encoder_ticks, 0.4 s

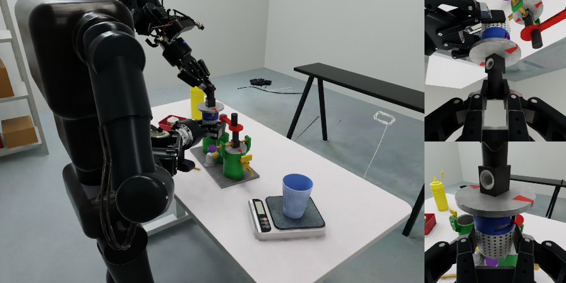R joints -7 -23 33 116 18 1 32, 316 -87 230, 87 46 -18, 47 -88 1, 51. L joints -112 12 13 -112 46 -5 34, 313 -83 339, 40 -59 -70, 82 57 -1, 23. Camera -171 -833 652, 48 73 -48, 84 -55 0
1972,1781,2421,3370,2252,2057,2408,51,771,2182,2197,774,2569,1989,2439,23

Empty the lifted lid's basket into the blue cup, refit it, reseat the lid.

1938,1822,2442,3328,2220,2075,2392,10,737,2171,2224,772,2551,2012,2423,0
